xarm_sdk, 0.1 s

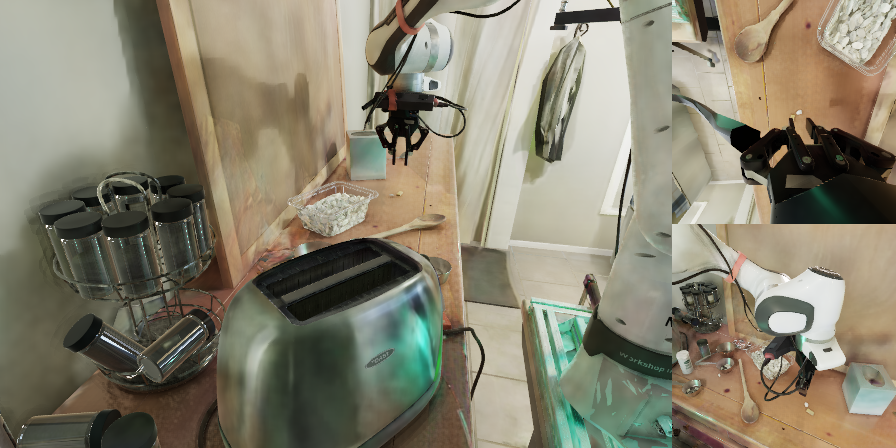R 412 -485 110, 2 1 -100, 100 3 2, 27. Camera 262 518 405, 28 -86 -43, -95 -31 -2
arm.set_servo_cartesian([412.2, -484.9, 110.0, 179.1, -0.3, 91.9])
arm.set_gripper_position(265)

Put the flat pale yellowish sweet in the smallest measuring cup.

arm.set_servo_cartesian([415.8, -513.0, 88.1, 179.8, 0.0, 90.4])
arm.set_gripper_position(271)
